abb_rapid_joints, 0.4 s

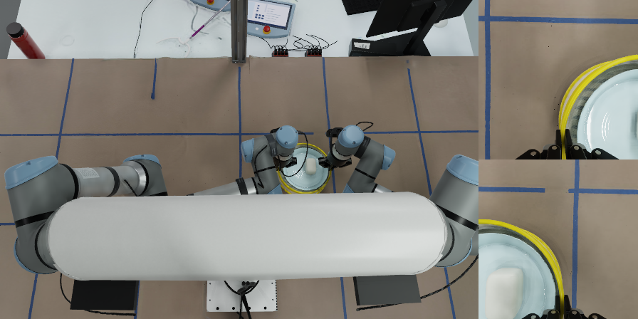R joints 40 -84 113 -82 115 61, 398 -369 101, 0 0 -100, -1 -100 0, 8. L joints -22 -162 -62 -90 -105 -74, 401 -157 101, 0 0 -100, -1 -100 0, 8. Camera -154 17 1636, 36 -1 -93, -2 -100 0
T_ROB_R: MoveAbsJ [39.8,-84.4,113.0,-81.8,115.3,60.5], vmax, fine, tool0;
T_ROB_R: g_MoveTo 8.3;
T_ROB_L: MoveAbsJ [-22.4,-162.3,-62.1,-89.9,-105.0,-73.9], vmax, fine, tool0;
T_ROB_L: g_MoveTo 8.2;

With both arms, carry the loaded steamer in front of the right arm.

T_ROB_R: MoveAbsJ [40.1,-86.2,111.6,-78.8,115.7,60.2], vmax, fine, tool0;
T_ROB_R: g_MoveTo 0.0;
T_ROB_L: MoveAbsJ [-21.7,-164.8,-56.9,-92.7,-104.4,-74.5], vmax, fine, tool0;
T_ROB_L: g_MoveTo 0.3;
